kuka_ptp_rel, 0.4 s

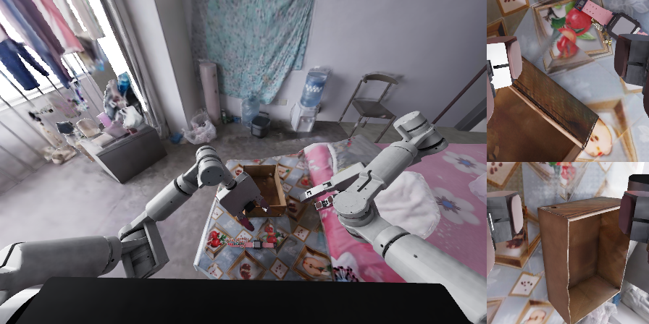R joints 155 -102 -36 -80 156 -138 -33, 460 -311 231, 2 60 -80, 2 80 60, 101. L joints -117 -106 144 -95 -29 100 77, 416 -76 155, -4 -45 -89, -55 75 -36, 101. Torso joints 145. Base. Camera 60 1 894, 71 1 -70, 1 -100 0

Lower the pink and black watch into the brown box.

R: GRIP(100.6)
L: PTP_REL {A1 19.92, A2 0.94, A3 -8.05, A4 -7.92, A5 7.31, A6 -7.48, A7 -20.28}
L: GRIP(101.3)
SET_base({forward 0.1, left 0.0, turn_left 0.05})
